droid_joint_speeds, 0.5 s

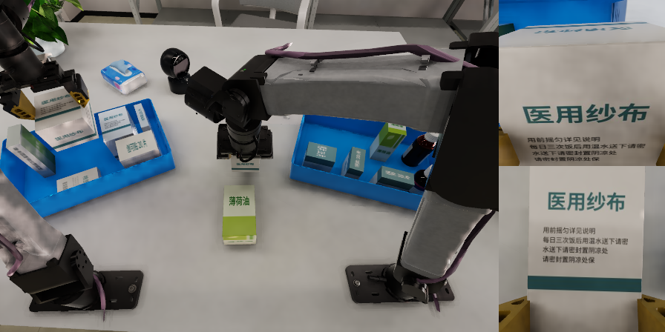R joints 57 109 88 -58 18 55, 263 -3 109, 37 -1 -93, 0 -100 1, 61. L joints 16 110 109 -90 1 -8, 336 404 179, -1 -2 -100, 41 -91 1, 84. Camera -82 -1 540, 58 -2 -82, -2 -100 1

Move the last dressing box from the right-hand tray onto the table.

[0.04, 0.07, -0.02, 0.07, 0.01, 0.01, 0.79, 0.09, 0.06, 0.05, 0.01, 0.01, 0.06, 0.54]
